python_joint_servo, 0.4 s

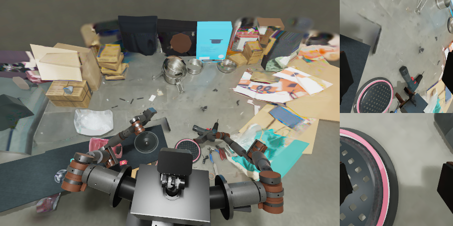R joints -53 69 37 -42 78 34 -38, 573 -202 88, 31 46 -83, 72 -68 -10, 72. L joints -111 -83 133 -117 5 90 -105, 555 194 410, 64 -25 -72, 50 -58 65, 72. Camera -193 10 1540, 57 4 -82, 9 -100 2
right.servo_j([-0.924, 1.206, 0.638, -0.734, 1.358, 0.601, -0.661])
right.gripper.move(0.072)
left.servo_j([-1.931, -1.452, 2.313, -2.043, 0.083, 1.577, -1.832])
left.gripper.move(0.072)

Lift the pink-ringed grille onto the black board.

left.servo_j([-1.911, -1.363, 2.544, -2.031, 0.017, 1.472, -2.129])
